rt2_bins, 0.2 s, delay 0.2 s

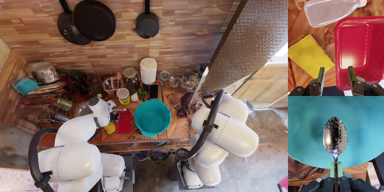R 284 -442 111, 9 41 -91, -98 20 -1, 8. L 329 271 108, 1 -14 -99, 4 -99 14, 48. Camera -91 28 1210, 49 0 -87, -5 -100 -2

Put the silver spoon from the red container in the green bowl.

0 128 128 124 127 127 128 255 128 128 128 128 128 128 120
